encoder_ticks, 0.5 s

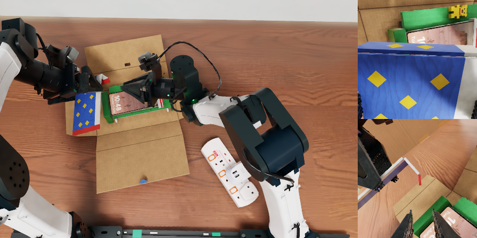R joints 34 128 73 44 -48 23, 397 155 140, 15 98 -15, 85 -20 -48, 21. L joints 13 106 87 -67 29 6, 367 261 159, 18 -44 -88, 6 -89 46, 91. Camera 43 1 750, 39 1 -92, 2 -100 -1
2437,3510,2874,2551,1502,2311,21,2194,3257,3040,1285,2376,2121,91

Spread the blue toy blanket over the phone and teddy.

2457,3559,2944,2566,1497,2306,20,2193,3255,3038,1285,2377,2123,77
